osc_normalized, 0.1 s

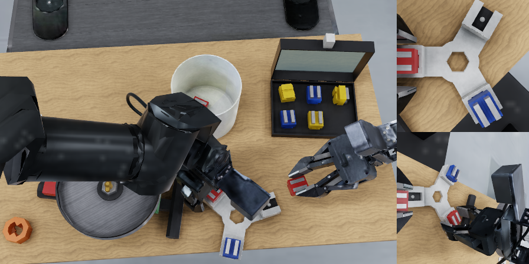R 346 -214 95, -18 79 -59, 97 22 -1, 28. L 356 -51 30, -12 -11 -99, -69 72 0, 57. Camera 121 -14 895, 39 -3 -92, -7 -100 0

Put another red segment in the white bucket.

[0.036, 0.028, 0.090, -0.064, 0.007, -0.055, 1.00, -0.008, -0.004, 0.051, 0.000, 0.000, 0.000, -0.08]
